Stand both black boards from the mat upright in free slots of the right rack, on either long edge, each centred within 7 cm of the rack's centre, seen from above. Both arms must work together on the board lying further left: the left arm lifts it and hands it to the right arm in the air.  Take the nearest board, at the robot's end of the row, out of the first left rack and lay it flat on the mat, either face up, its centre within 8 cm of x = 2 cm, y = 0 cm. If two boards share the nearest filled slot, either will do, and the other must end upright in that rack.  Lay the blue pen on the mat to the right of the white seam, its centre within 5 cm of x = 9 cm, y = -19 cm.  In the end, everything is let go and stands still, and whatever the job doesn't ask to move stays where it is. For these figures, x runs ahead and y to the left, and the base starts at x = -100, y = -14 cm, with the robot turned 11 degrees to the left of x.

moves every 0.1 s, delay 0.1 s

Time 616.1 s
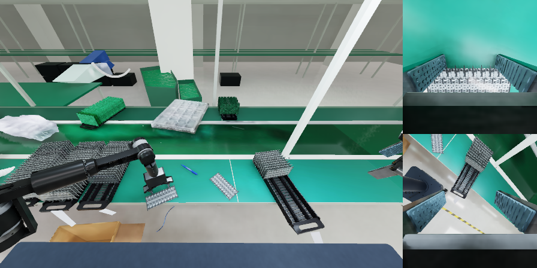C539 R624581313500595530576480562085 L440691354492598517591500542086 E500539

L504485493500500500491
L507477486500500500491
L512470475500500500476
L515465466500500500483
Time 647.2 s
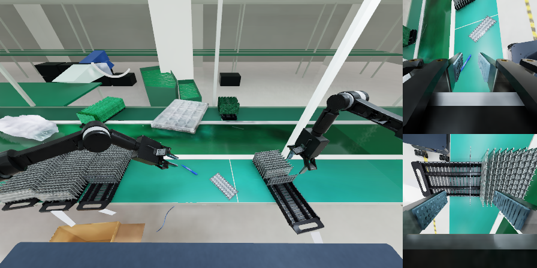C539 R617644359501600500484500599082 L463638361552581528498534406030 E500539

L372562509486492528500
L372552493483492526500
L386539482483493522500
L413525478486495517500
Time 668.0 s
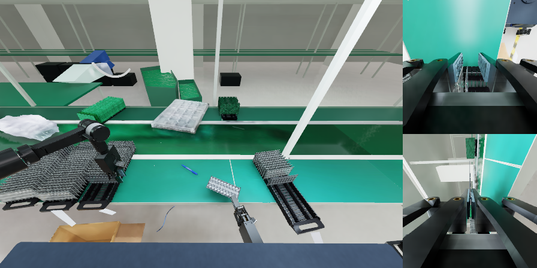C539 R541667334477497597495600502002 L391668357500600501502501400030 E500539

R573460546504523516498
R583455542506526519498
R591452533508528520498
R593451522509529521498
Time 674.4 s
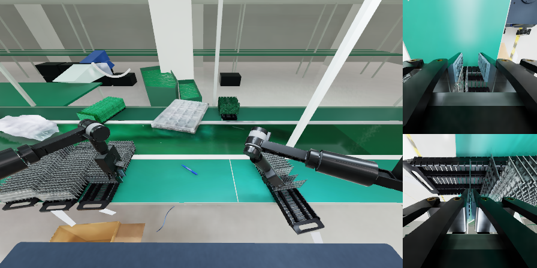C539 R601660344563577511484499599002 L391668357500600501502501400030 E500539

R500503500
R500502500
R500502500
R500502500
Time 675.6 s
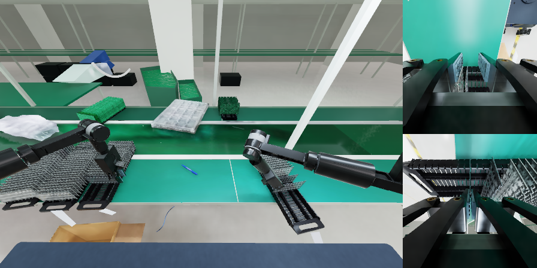C539 R601663344563577511484500599002 L391668357500600501502501400030 E500539

R500502500
R500502500
hold
R500501500
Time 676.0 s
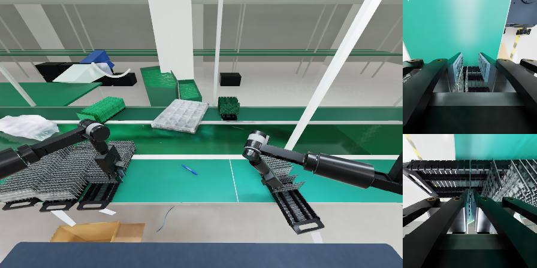C539 R601664344563577511484499599002 L391668357500600501502501400030 E500539

R500502500
R500503500
R500502500
R500502500
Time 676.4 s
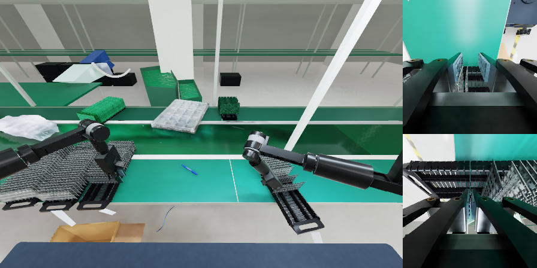C539 R601665344563577511484499599002 L391668357500600501502501400030 E500539

R500503500
R500503500
R500502500
R500502500
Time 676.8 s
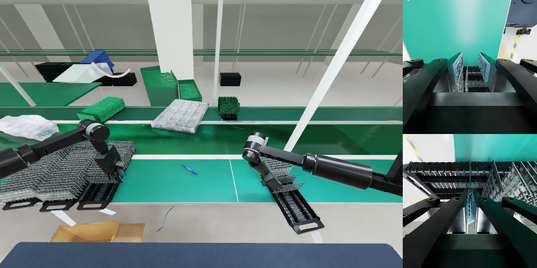C539 R601666344563577511484499599002 L391668357500600501502501400030 E500539

R500502500
R500502500
R500503500
R500500500
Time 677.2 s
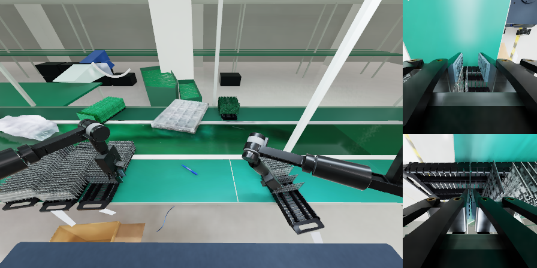C539 R601666344564576511484499599002 L391668357500600501502501400030 E500539

R500500500
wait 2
R500501500500500500514
R500501500500500500512
R500501500500500500510
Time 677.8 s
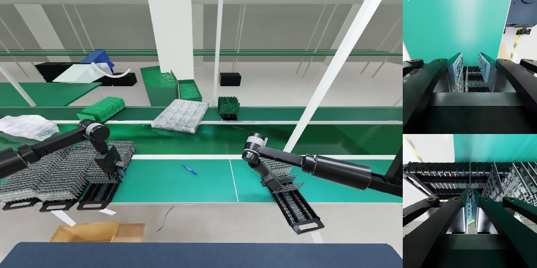C539 R601666344564576511484500599007 L391668357500600501502501400030 E500539

hold
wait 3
R500488500
R500476500
R500470501500500500507
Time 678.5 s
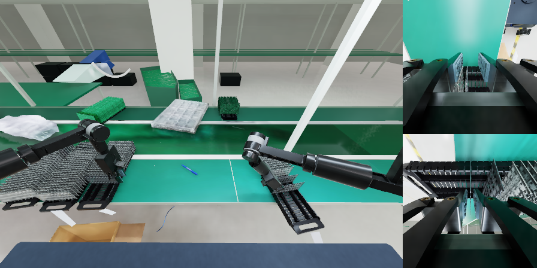C539 R601665344564576511484500599012 L391668357500600501502501400030 E500539

R500468501500500500507
R500462501500500500525
R500457501501500500522
R500475501501500500514
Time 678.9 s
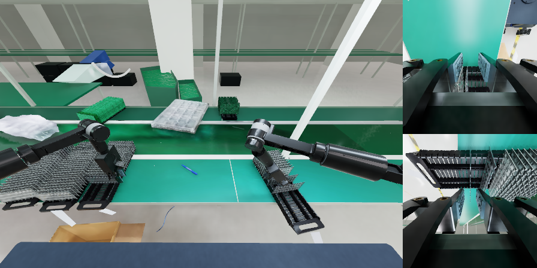C539 R601649344564577511484500599029 L391668357500600501502501400030 E500539

R501493501
hold
hold
hold
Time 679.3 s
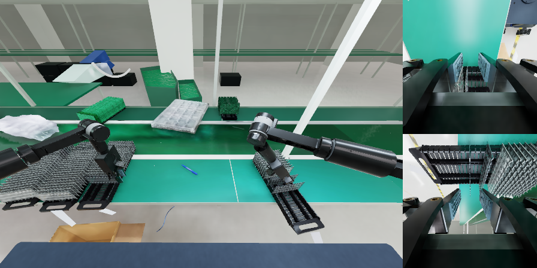C539 R601644344564576511484499599036 L391668357500600501502501400030 E500539

hold
L493500502
L480500505
L479500506
L490500503
hold
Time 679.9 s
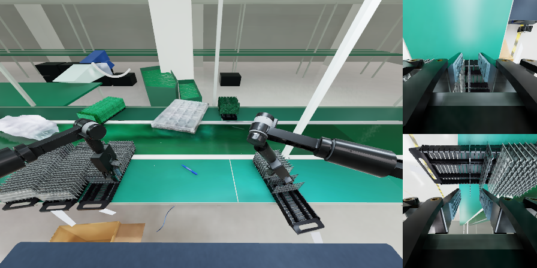C539 R601644344564576511484499599036 L384668359499600501502501400030 E500539

hold
hold
hold
L500500500500500500482
L500500500500500500482
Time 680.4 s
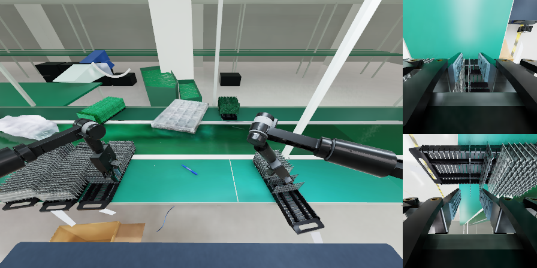C539 R601644344564576511484499599036 L384668359499600501502501400028 E500539

L500500500500500500487
hold
hold
hold
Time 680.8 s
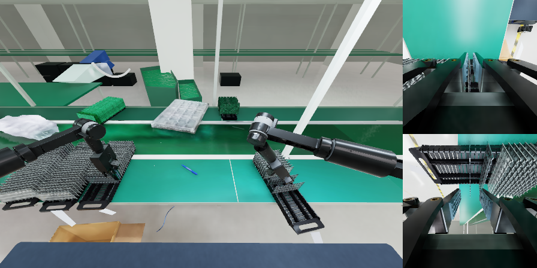C539 R601644344564576511484499599036 L384668359499600501502501400009 E500539

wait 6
L496500500
L489500500
L488500500
L494500500
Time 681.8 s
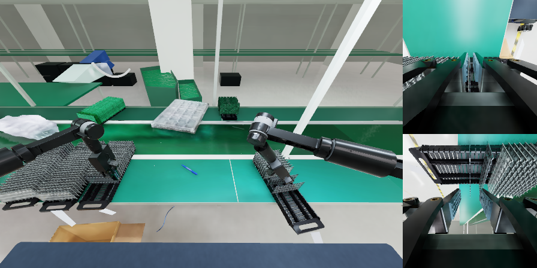C539 R601644344564576511484499599036 L381668359499600500502500400009 E500539

hold
hold
hold
hold
L500500500500500500491
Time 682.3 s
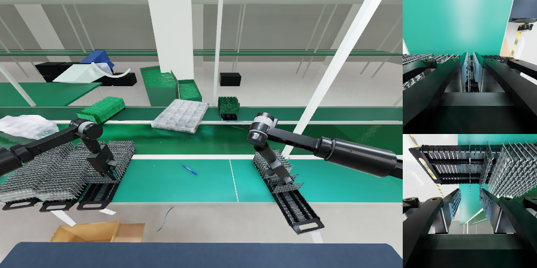C539 R601644344564576511484499599036 L380668359499600500502500400009 E500539

L500500500500500500491
L500500500500500500495
hold
hold
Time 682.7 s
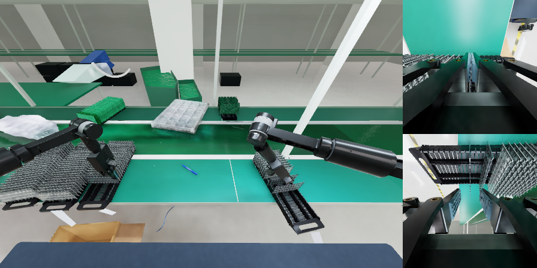C539 R601644344564576511484499599036 L381668359499600501502501400002 E500539

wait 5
L502494500
L504488500
L504483500
L504480500
L503471500
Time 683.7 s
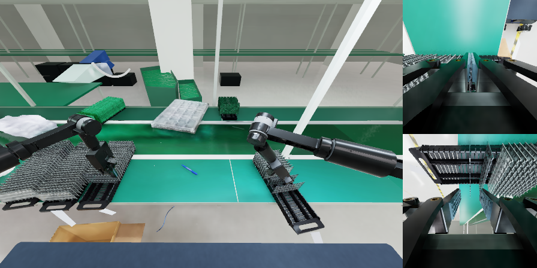C539 R601644344564576511484499599036 L382663359499600501502501400002 E500539

L504463501
L504457501
L504453501
L502473501
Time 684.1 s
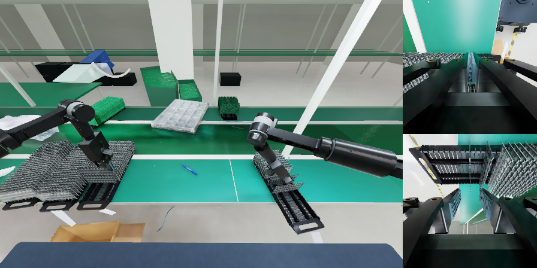C539 R601644344564576511484499599036 L383649359499600501502501400002 E500539

L501493501
hold
hold
L500501501500499501498
L501502502501499504498
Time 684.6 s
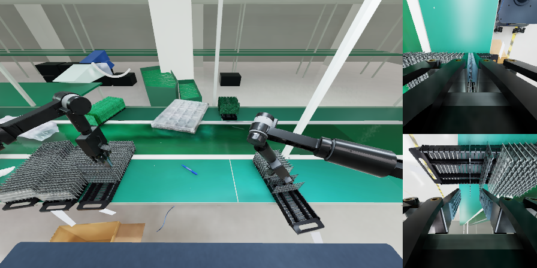C539 R601644344564576511484499599036 L384642359499600501502501400002 E500539

L503502503502499509498
L505502505504498513498
L508500509506498516498
L513496513510499517498
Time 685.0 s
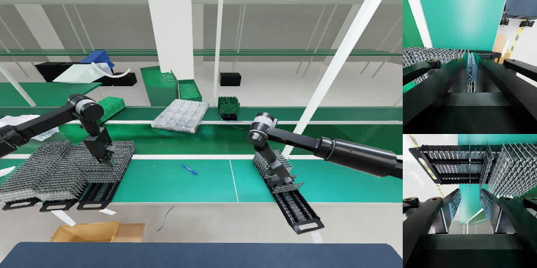C539 R601644344564576511484499599036 L385642361485599505505506400002 E500539

L522491518514499517498
L530485521518499516498
L541479522521501513498
L550473521524501509498
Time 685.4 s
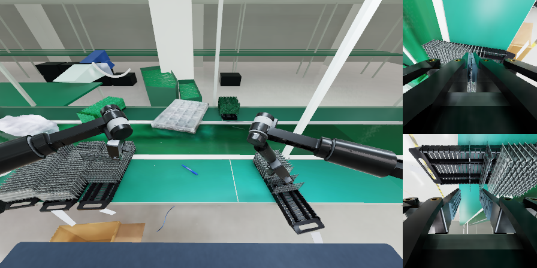C539 R601644344564576511484499599036 L396637369461588526505530405002 E500539

L557468518527502505498
L563465513527503501498
L566464507526504496498
L563464501524504493498
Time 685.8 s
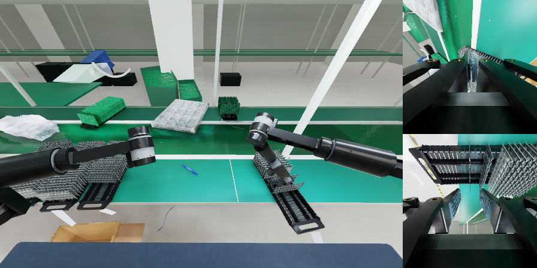C539 R601644344564576511484499599036 L417625375457572555501561421002 E500539

L557466496521504492498
L547470493517504492498
L535477493512503493498
L521487496506502496498
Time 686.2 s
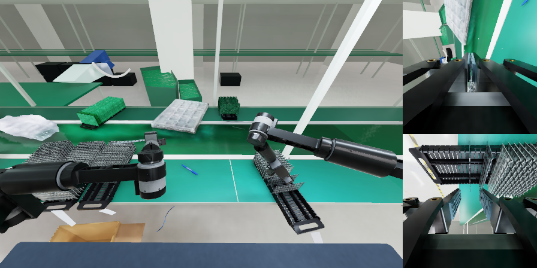C539 R601644344564576511484499599036 L442610374468554578507584445002 E500539

L508495499
L502499500
hold
hold
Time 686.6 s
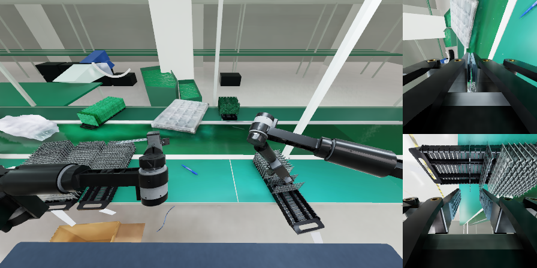C539 R601644344564576511484499599036 L446608373471552580508585448002 E500539

hold
L501499501501500499498
L503499505503500498498
L506498511504501497498
L510498515506501495498
L512497519508501494498
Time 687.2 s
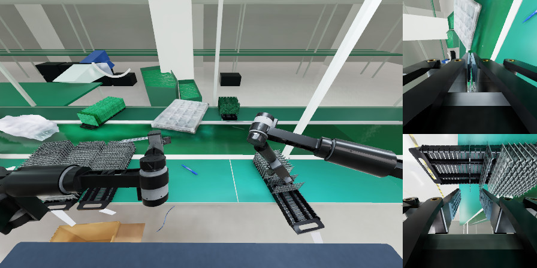C539 R601644344564576511484499599036 L448607376473549583511587452002 E500539

L514497522509502494498
L517495524510503493498
L519495525511504492498
L520494525512505492498
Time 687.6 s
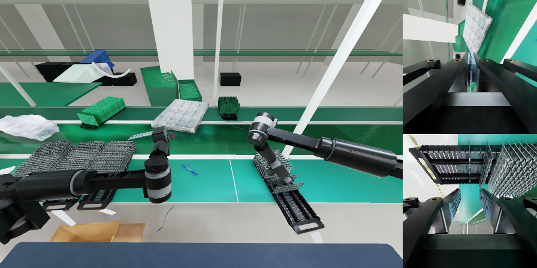C539 R601644344564576511484499599036 L455605386481539590518592465002 E500539

L523494524512507493498
L525495521513508494498
L527497517513509495498
L531501512512510497498
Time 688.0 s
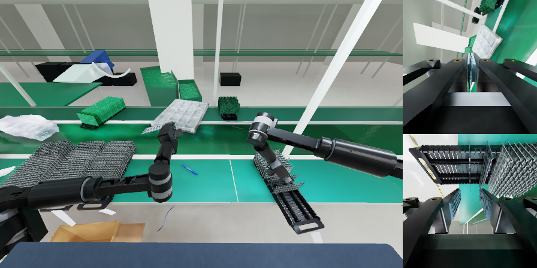C539 R601644344564576511484499599036 L465602395494522597525595480002 E500539

L534505507511512498498
L537511500510513500498
L541516493509515501498
L542523487508516503498
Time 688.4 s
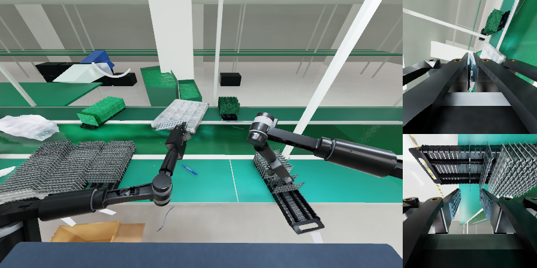C539 R601644344564576511484499599036 L480605398513505599525596492002 E500539

L546531479506517505498
L546539472504517506498
L545546466502518506498
L542553461500518508498
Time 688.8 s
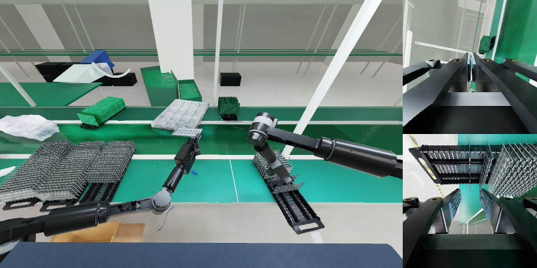C539 R601644344564576511484499599036 L500619388537499593517598494002 E500539

L540557456499517509498
L535560453498516509498
L529563452497515510498
L524561452496514509498
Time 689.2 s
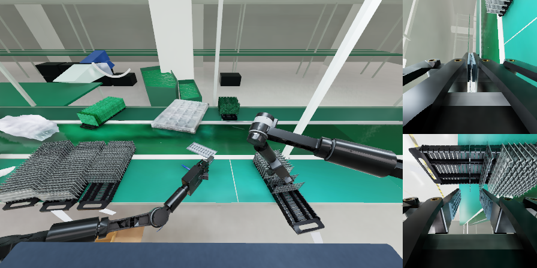C539 R601644344564576511484499599036 L515644369559507580501599490002 E500539

L519557453496513509498
L514552456496512508498
L509545462496509507498
L506537469497507506498
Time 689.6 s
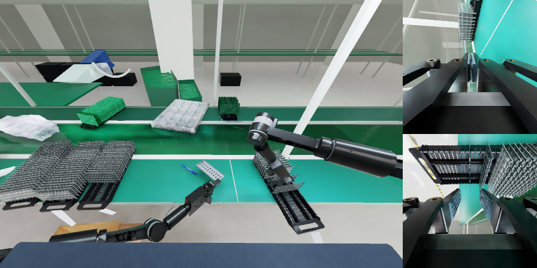C539 R601644344564576511484499599036 L523668350571520568487598485002 E500539

L504526477498506504498
L501515487499503503498
L500506495
L501501498
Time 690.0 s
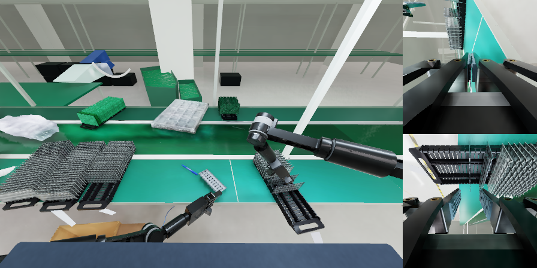C539 R601644344564576511484499599036 L524677342574526562480597484002 E500539

hold
hold
hold
L500507500
L500519500
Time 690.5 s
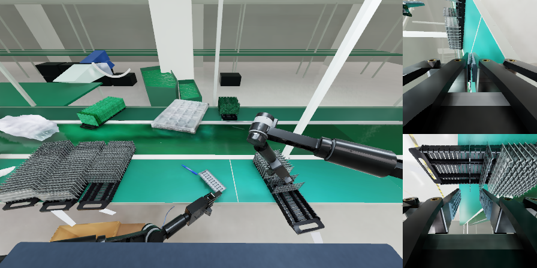C539 R601644344564576511484499599036 L524678342574526562480597484002 E500539

L500520499
L501509499
L501502500
hold
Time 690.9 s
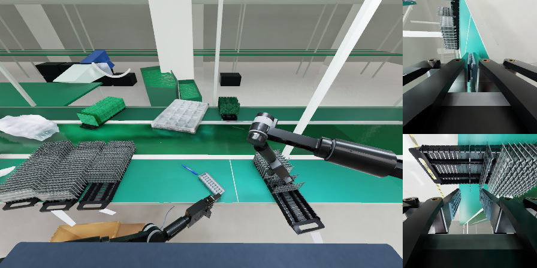C539 R601644344564576511484499599036 L524684342574526562479596484002 E500539

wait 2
L500500500500500500514
L500500500500500500514
L500500500500500500512
L500500499500500500505
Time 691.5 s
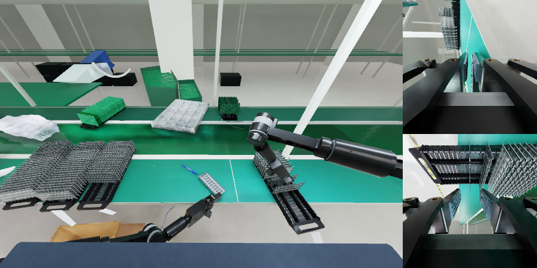C539 R601644344564576511484499599036 L524683342574526562479597485010 E500539

hold
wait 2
L500500500494498495500
L500500500488496490500
L500500500487496489500
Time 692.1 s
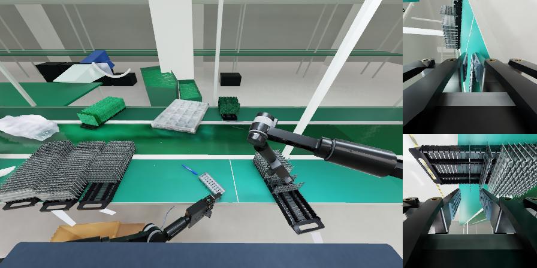C539 R601644344564576511484499599036 L524683342574526562483597480012 E500539

L500500499487496489500
L500499499487495489500
L500499500487495489500
L501499500487496489500
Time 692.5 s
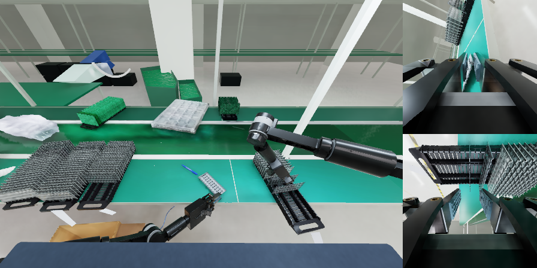C539 R601644344564576511484499599036 L524684342574526562504590457012 E500539

L501499499488496489500
L500500499488495489500
L500500500487495489500
L500499500487496489500
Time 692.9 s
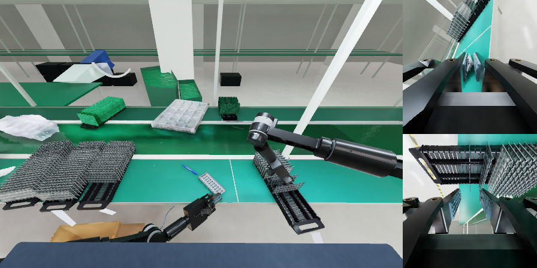C539 R601644344564576511484499599036 L524683341574526562523577441012 E500539

L500499500487496489500
L501499500487495490500
L500499500487495490500
L500499499487496489500
